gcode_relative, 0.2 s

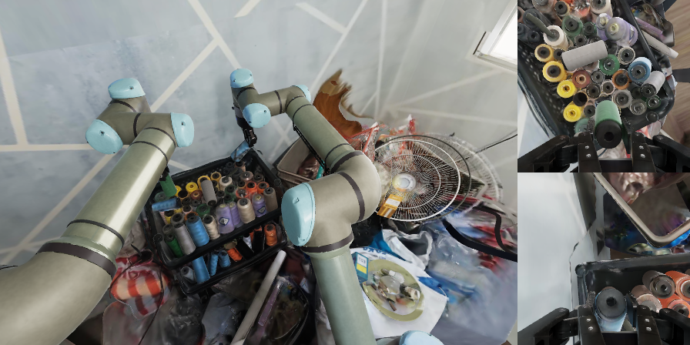R 776 31 234, 18 -3 -98, -94 -29 -17, 40. L 560 331 302, 2 0 -100, -100 9 -1, 36. Camera -50 47 905, 69 -4 -72, -10 -99 -3

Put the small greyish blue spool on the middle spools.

T1 G91 G1 X-2.1 Y2.8 Z5.1 A7.2 B3.9 C1.3 S0.0
T2 G91 G1 X0.0 Y0.0 Z0.0 A0.0 B0.0 C0.0 S0.3
